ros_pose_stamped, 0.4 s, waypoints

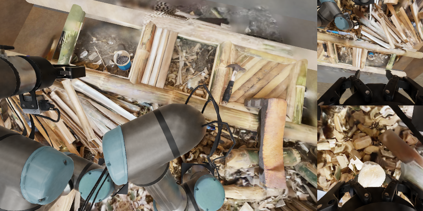R 219 56 29, 0 0 -100, -13 99 0, 87. L 371 263 603, 50 -3 -87, 2 100 -2, 87. Camera 162 -29 1068, 23 3 -97, 5 -100 -2
right_pose: {position: {x: 0.2194, y: 0.0558, z: 0.0288}, orientation: {x: 0.066, y: -0.998, z: 0.001, w: 0.002}}
right_gripper: {position: 0.0872}
left_pose: {position: {x: 0.3713, y: 0.2627, z: 0.6034}, orientation: {x: 0.010, y: 0.966, z: -0.011, w: 0.257}}
left_gripper: {position: 0.0871}

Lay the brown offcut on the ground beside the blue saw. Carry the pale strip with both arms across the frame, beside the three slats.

right_pose: {position: {x: 0.2404, y: 0.0369, z: 0.1188}, orientation: {x: -0.058, y: -0.998, z: -0.001, w: 0.003}}
right_gripper: {position: 0.0876}
left_pose: {position: {x: 0.3492, y: 0.3016, z: 0.5234}, orientation: {x: -0.050, y: 0.970, z: -0.001, w: 0.237}}
left_gripper: {position: 0.0826}
